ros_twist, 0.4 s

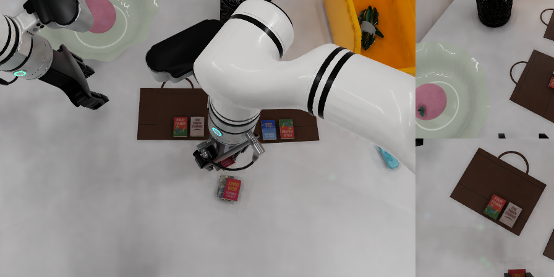R 360 -32 53, 4 3 -100, 48 -88 -1, 20. L 468 156 82, 20 -31 -93, -90 -44 -5, 39. Camera 99 0 785, 37 -1 -93, -3 -100 0

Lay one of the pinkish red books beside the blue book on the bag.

right_twist: {linear: {x: 0.011, y: -0.006, z: 0.002}, angular: {x: 0.02, y: -0.10, z: -0.13}}
right_gripper: {position: 0.014}
left_twist: {linear: {x: 0.000, y: 0.000, z: 0.000}, angular: {x: 0.00, y: 0.00, z: 0.00}}
left_gripper: {position: 0.038}
